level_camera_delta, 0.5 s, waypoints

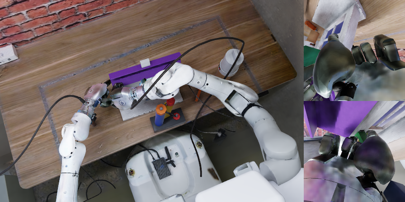R -130 1127 382, -15 92 35, 93 1 37, 31, tips 41 -140 240, 43 -181 240, 32 -140 150, 53 -143 142, 67 -149 120. L -157 1199 414, 67 71 23, -32 0 95, 58, tips -13 133 242, -12 204 239, 4 149 142, 22 153 132, 41 163 118. Camera 1357, 0 95 30, 100 0 0

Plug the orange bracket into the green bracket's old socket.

R506474489500500500503i500500500m500500500 L497501499499499500504m500500500r500500500
